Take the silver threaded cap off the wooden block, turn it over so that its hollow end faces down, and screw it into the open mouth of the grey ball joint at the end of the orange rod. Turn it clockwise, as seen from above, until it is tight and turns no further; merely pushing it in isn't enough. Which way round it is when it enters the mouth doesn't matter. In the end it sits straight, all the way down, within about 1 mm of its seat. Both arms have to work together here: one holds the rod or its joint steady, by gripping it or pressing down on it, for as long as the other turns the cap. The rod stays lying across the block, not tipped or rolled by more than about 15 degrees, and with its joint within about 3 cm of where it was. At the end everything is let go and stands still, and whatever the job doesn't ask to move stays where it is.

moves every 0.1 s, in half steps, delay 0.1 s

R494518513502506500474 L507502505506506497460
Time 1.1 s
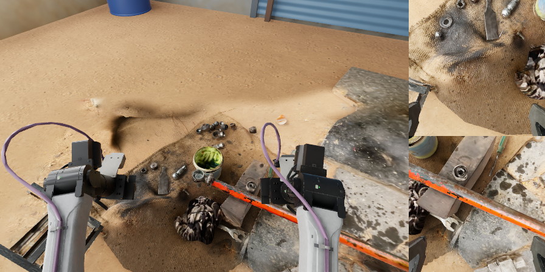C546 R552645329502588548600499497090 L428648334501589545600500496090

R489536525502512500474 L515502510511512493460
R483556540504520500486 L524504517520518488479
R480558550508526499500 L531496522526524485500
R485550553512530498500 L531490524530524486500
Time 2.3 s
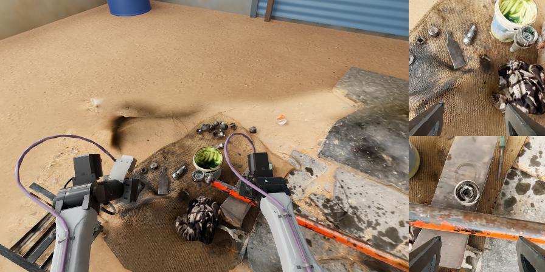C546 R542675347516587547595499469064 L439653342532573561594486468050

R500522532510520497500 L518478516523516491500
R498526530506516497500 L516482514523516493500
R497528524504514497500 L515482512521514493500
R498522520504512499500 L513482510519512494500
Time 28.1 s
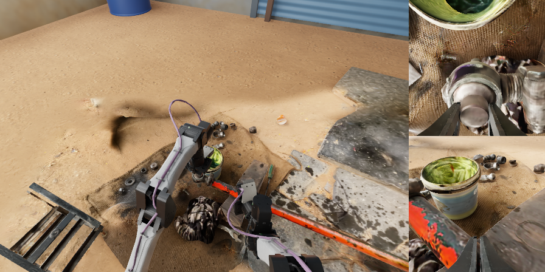C546 R528688357476534591597501525003 L487684371502600505579502439022

R502570472470502500500 L494512499500684518490
R502570472470500500500 L500500500500500500490
R500570472470500500500 L500500500500500500490
R500570472470500500500 L500500500500490500490
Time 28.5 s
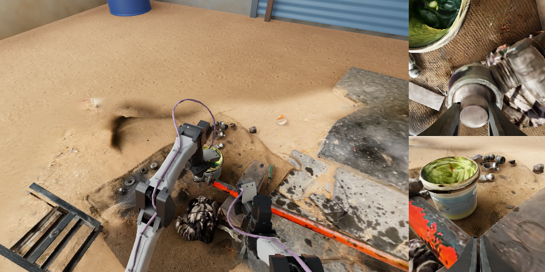C546 R529688357476534591597501525003 L487684372503600505560502420022

R500572470470500500500
R500570472470500500500
R500570472470500500500 L500500500501540504490
R500570472470500500500 L500500500503574506490
R500570472470500500500 L500500500501566506490
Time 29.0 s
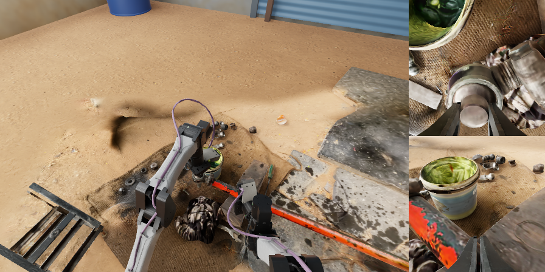C546 R529688357476534591597501525003 L488684372504600505553502415022

R500570472470500500500 L500500500501552504490
R500570472470500500500 L498500500503544506490
R500570470470500500500 L498500500503540506490
R500570472470500500500 L498500500503538506490
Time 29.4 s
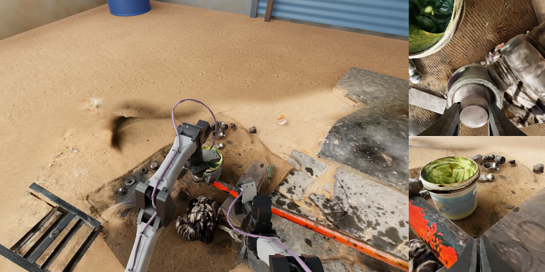C546 R529688357476534591597501525003 L488684372505600504546501411022

R500570472470500500500 L498502498503534508490
R500570472470500500500 L498500498503532506490
R500570470470500500500 L496500500503528506490
R500570470470500500500 L494502499503526506490
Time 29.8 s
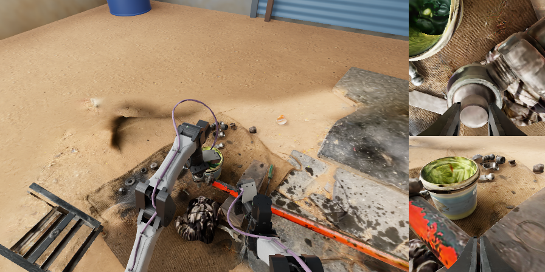C546 R529688357476534591597501525003 L488684372505600504543501410022

R500570472470500500500 L494502499503524506490
R500570472470500500500 L494502499501522506490
R500570472470500500500 L494500501501520506490
R500570472470500500500 L494500501501520506490
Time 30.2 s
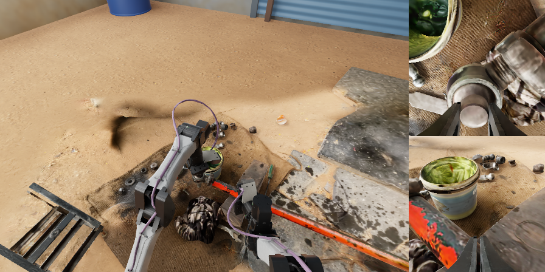C546 R529688357476534591597501525003 L487684372505600504541502409022

R500570472470500500500 L494500503503518506521
R500570472470500500500 L494500501503518506521
R500570470470500500500 L498500500502506502514
R500570470470500500500 L511498495497494494500
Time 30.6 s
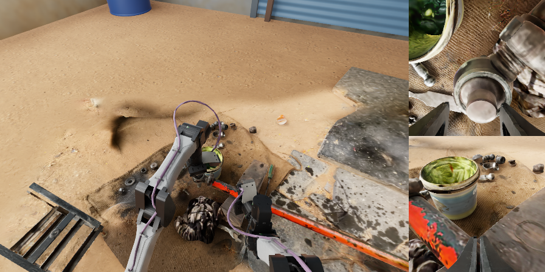C546 R529688357476534591597501525003 L485685373499600506527506404042

R500570472470500500500 L515496494497488490500
R500570472470500500500 L515496494497486490500
R500532486486500500500 L513470492503488488500
R500494500500500500500 L509444491510488485500
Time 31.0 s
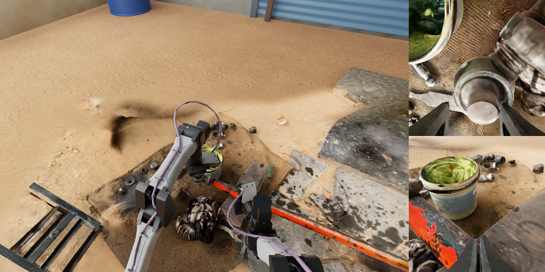C546 R529688357476534591597501525003 L485685373500600506529506404042

R500482500 L502420480523492481500
R500474498 L496400469531494478500
R500468498 L495390473537496476500
R499460492 L506400501537496478500
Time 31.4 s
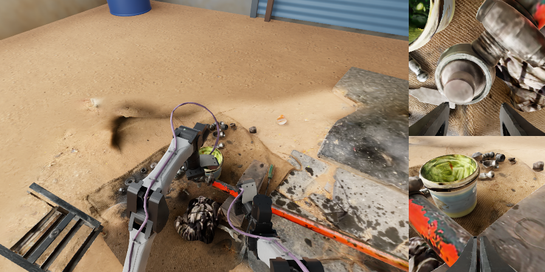C546 R529688356477537590597501524003 L483679366504599510530508405042

R500450488 L512438516526496483500
R499448492508498501500 L510476515513496492500
R501446492512498500500 L507492509507496495500
R501450492514498500500 L503490504505496495500
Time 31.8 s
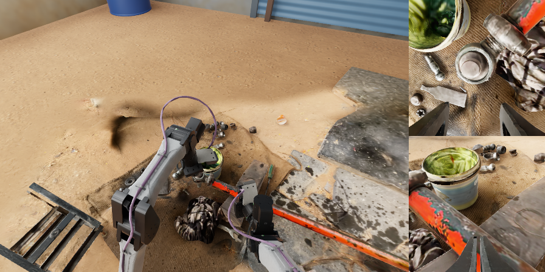C546 R529687352477541588597502524003 L484672368509598520531516406042

R501450490516498500500 L504490502503496494500
R501452490516498500500 L502488502502496496500
R501456490516498500500 L502488500502496496500
R499456490516498500500 L502488502
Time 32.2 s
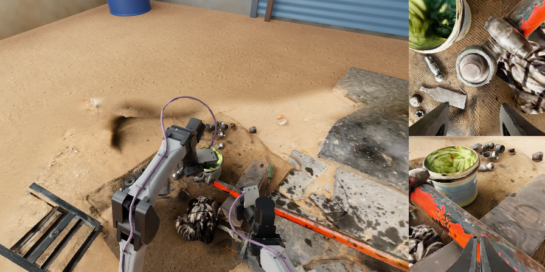C546 R530686349478542588597502523003 L484672368509598520532516407042

R497454490516498500500 L500488502
R497452494516498502500 L500488500
R498454502516498500500 L500488500
R497458506516496500500 L500488500
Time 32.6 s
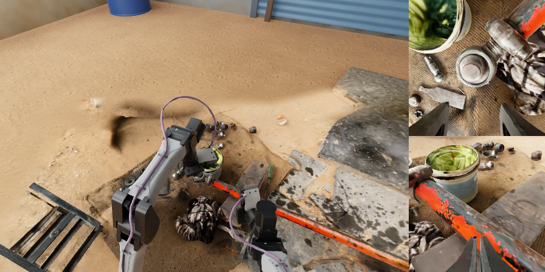C546 R530685347478542588597502523003 L485672368510598520533516407042

R497460508516498502500 L500488502
R497458508518498502500 L500490502
R497456510518496502500 L500492500
R497458510518496500500 L498496498
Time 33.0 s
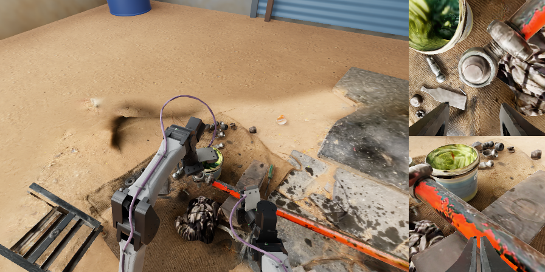C546 R530685347478541589597502523003 L485671368510597521533517407042

R497462510516498500500
R497472508512498501500
R497482506506498501500
R498490504
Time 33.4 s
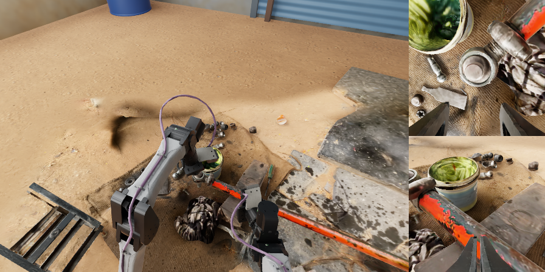C546 R530681348477535591597501524003 L485671368510597522533517407042

R500496502
R500496502
R500496502
R502496502
R502496502
hold
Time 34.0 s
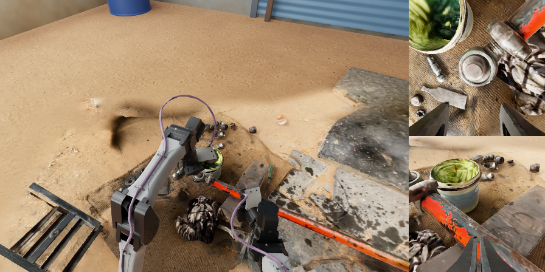C546 R530680348477535591597501525003 L485671368510597521533517407042

hold
hold
hold
hold
hold
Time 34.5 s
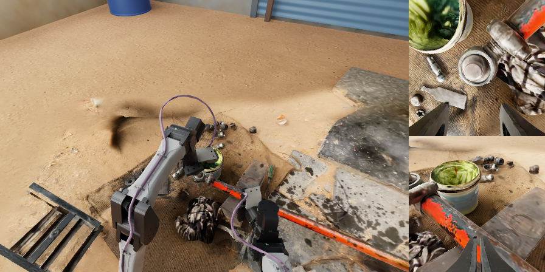C546 R530680348477535591597501525003 L485671368510597521533517407042

hold
hold
hold
hold
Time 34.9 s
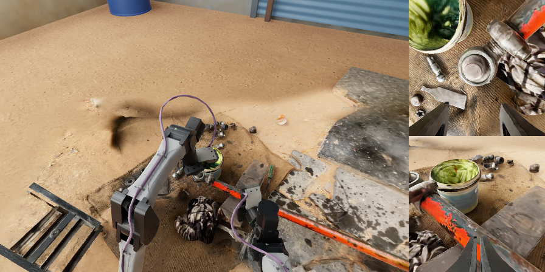C546 R530680348477535591597501524003 L485671368510597521533517407042

hold
hold
hold
hold
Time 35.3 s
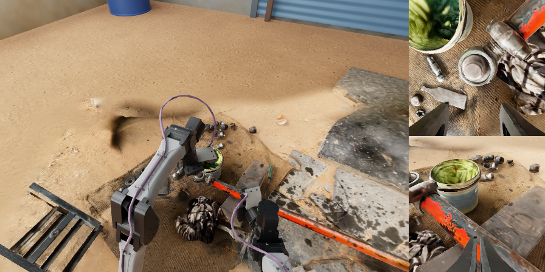C546 R530680348477535591597501524003 L485671368510597521533517407042

hold
hold
hold
hold
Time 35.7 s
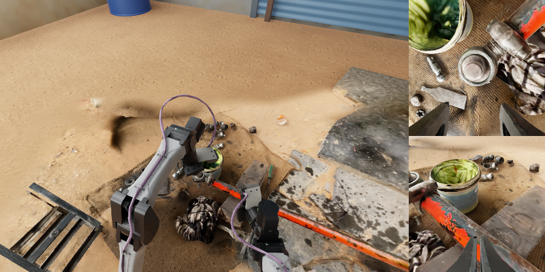C546 R530680348477535591597501524003 L485671368510597521533517407042

hold
hold
hold
hold
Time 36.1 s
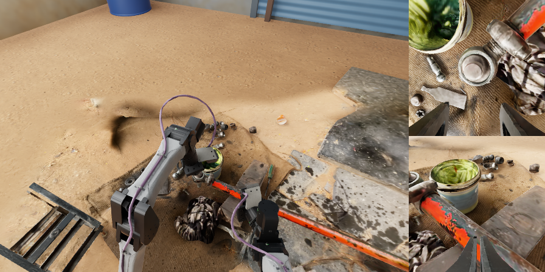C546 R530680348477535591597501524003 L485671368510597521533517407042

done
